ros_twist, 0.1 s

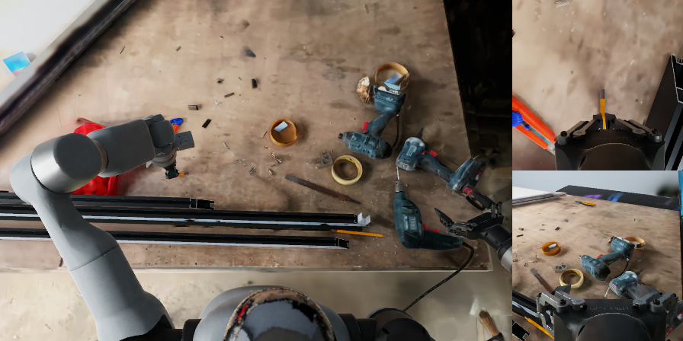R 303 -472 267, 77 30 -56, 36 -93 0, 102. L 477 257 18, -1 0 -100, -97 -26 1, 6. Camera 54 29 1257, 33 -2 -94, -4 -100 1

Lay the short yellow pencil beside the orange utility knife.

right_twist: {linear: {x: 0.000, y: 0.000, z: 0.000}, angular: {x: 0.00, y: 0.00, z: 0.00}}
right_gripper: {position: 0.102}
left_twist: {linear: {x: 0.000, y: 0.000, z: 0.000}, angular: {x: 0.00, y: 0.00, z: 0.00}}
left_gripper: {position: 0.000}
